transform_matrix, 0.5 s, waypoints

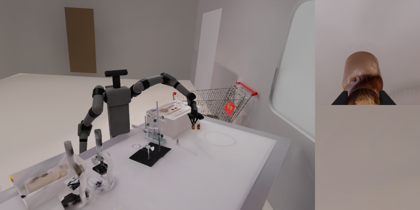R 213 -396 -319, 53 -22 -82, 27 -87 41, 89. L 282 598 98, 1 0 -100, 5 -100 0, 21. Base. Camera 1619 -437 874, -84 42 -34, 45 89 0
right matrix: 0.807 0.265 0.527 0.213 0.433 -0.873 -0.223 -0.396 0.401 0.408 -0.820 -0.319; gripper: 0.089
left matrix: 0.999 0.047 0.011 0.282 0.047 -0.999 0.004 0.598 0.011 -0.003 -1.000 0.098; gripper: 0.021
base: 0.000 0.000 0.000

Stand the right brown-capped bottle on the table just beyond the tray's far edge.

right matrix: 0.809 0.272 0.521 0.212 0.432 -0.876 -0.213 -0.396 0.399 0.397 -0.827 -0.319
left matrix: 0.999 0.047 0.018 0.282 0.047 -0.999 0.008 0.598 0.018 -0.007 -1.000 0.066; gripper: 0.010
